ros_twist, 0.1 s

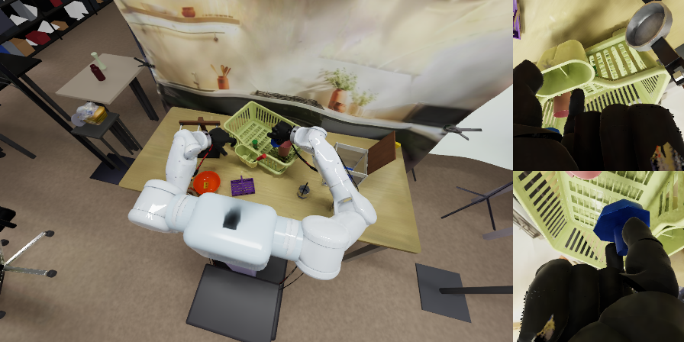R 519 -25 248, -11 37 -92, -71 -68 -19, 14, tips 19 -128 204, 13 -159 187, -4 -126 111, 10 -126 101, 20 -115 89. L 426 196 229, -10 -41 -91, 97 -25 1, 45, tips 0 129 201, 10 180 193, -1 135 104, 16 126 89, 28 121 85. Camera -138 -92 1042, 50 12 -86, 24 -97 0

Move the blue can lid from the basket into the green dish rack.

right_twist: {linear: {x: 0.049, y: 0.037, z: -0.092}, angular: {x: -0.16, y: 0.03, z: -0.03}}
right_gripper: {position: 0.000}
right_thumb: {thumb_x: 0.000, thumb_y: 0.000, thumb_z: 0.000}
right_index: {index_x: 0.000, index_y: 0.000, index_z: 0.000}
right_middle: {middle_x: 0.000, middle_y: 0.000, middle_z: 0.000}
right_ring: {ring_x: 0.000, ring_y: 0.000, ring_z: 0.000}
right_little: {little_x: 0.000, little_y: 0.000, little_z: 0.000}
left_twist: {linear: {x: 0.000, y: 0.000, z: 0.000}, angular: {x: 0.00, y: 0.00, z: 0.00}}
left_gripper: {position: 0.044}
left_thumb: {thumb_x: 0.000, thumb_y: 0.000, thumb_z: 0.000}
left_index: {index_x: 0.000, index_y: 0.000, index_z: 0.000}
left_middle: {middle_x: 0.000, middle_y: 0.000, middle_z: 0.000}
left_ring: {ring_x: 0.000, ring_y: 0.000, ring_z: 0.000}
left_little: {little_x: 0.000, little_y: 0.000, little_z: 0.000}
